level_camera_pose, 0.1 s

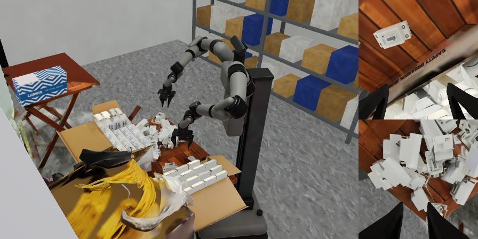R -85 1091 1749, -10 98 -15, -98 -7 18, 30. L 14 1138 1404, -5 99 -9, 99 4 -15, 68. Camera 1339, 0 56 83, 100 0 0
R479773687490598485402493518030 L503785601495599491599504485068

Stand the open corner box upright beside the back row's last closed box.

R473772685485597480404491528030 L503787602491599489597506475070
